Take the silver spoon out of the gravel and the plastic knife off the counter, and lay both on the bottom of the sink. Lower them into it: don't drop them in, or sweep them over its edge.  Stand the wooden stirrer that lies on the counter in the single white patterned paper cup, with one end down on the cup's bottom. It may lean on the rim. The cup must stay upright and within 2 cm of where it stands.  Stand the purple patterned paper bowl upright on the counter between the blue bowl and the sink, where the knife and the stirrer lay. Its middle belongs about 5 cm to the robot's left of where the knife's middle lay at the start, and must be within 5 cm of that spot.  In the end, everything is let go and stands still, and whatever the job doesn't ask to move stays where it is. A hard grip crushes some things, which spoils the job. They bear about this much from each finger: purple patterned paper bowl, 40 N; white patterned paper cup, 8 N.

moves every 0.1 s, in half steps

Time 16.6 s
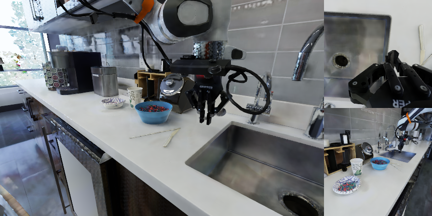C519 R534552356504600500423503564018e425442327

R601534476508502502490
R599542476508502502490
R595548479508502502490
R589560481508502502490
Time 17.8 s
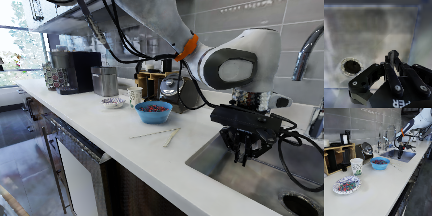C519 R558580344505600503426502567018e448462330

R521606515508498500490
R519606515506498500490
R517604513506498500490
R517578513506498500490
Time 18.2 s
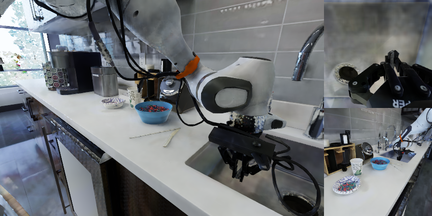C519 R558594345505600502426502567018e453469332

R517572513508498500490
R517564513508498500490
R517560511508498500490
R517554511508498502490
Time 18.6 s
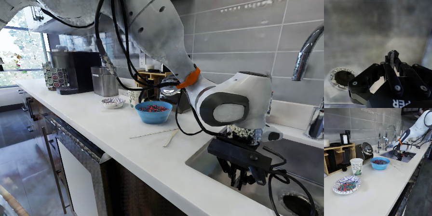C519 R558601345506600503426502567018e455473332

R515550511508498502490
R515544511508498500490
R515540511506498500490
R513538511506498500490
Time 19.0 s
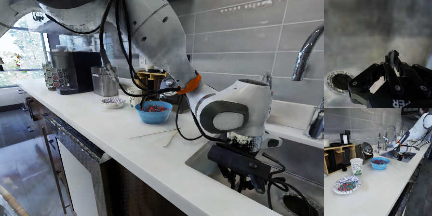C519 R558606345506600503426502567018e457476332

R513536511506498500490
R513536511506498500490
R511536511508498502490
R511532511508498502490
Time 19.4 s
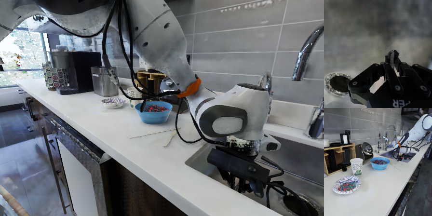C519 R558609345506600503426502567018e458478332

R511526511508498502490
R513520509506498500490
R511518511506498500490
R511516511506498500520
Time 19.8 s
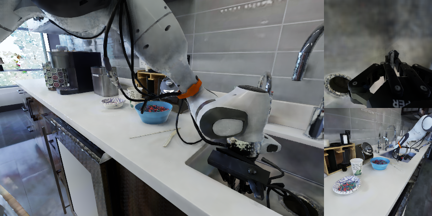C519 R559610345506600504426502567018e459479332

R509518512506498502520
R508516508506498502520
R506512504504498502512
R502508502
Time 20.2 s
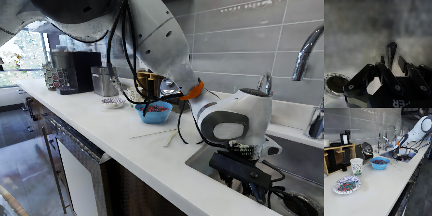C519 R560612346506600506425500567038e460481332

hold
R496498502
R494496502
R494496500
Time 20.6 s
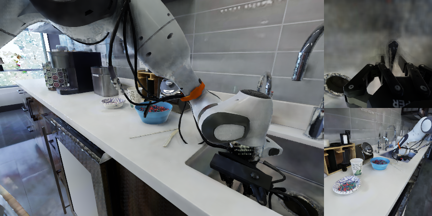C519 R561612346506600507425500566038e460482332

R494496498
R494496498
R496496498
R496496498
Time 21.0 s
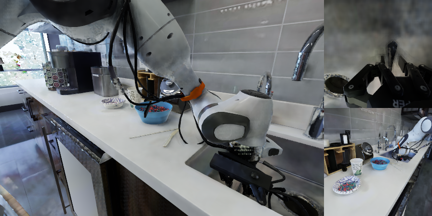C519 R560613346505600507425499566038e460482332

R498496498
R498496498
R498496498
R498496498
R498496498
R498496498
R498496498
hold
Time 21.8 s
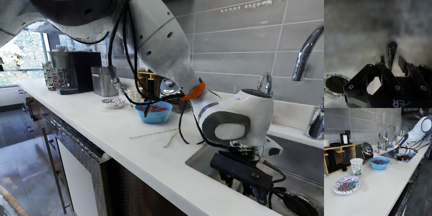C519 R560612346505600507425499566038e460481332

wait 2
R496502498
R496502498
R496480498
R498456498498498500500
R498428500498496500500
R496408500496494500500
